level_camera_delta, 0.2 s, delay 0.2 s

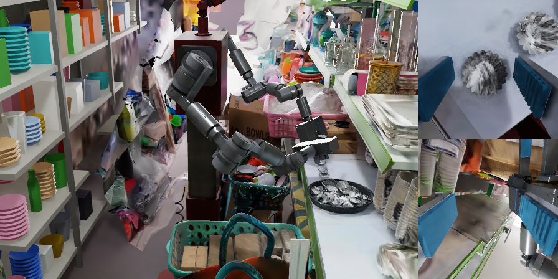R 447 640 1737, 52 10 85, -82 33 46, 58. L 464 761 1859, 33 90 -29, -67 0 -74, 56. Base. Camera 792, 0 34 94, 100 0 0

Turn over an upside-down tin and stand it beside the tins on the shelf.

R500500500500500500499 L497485500500500500499
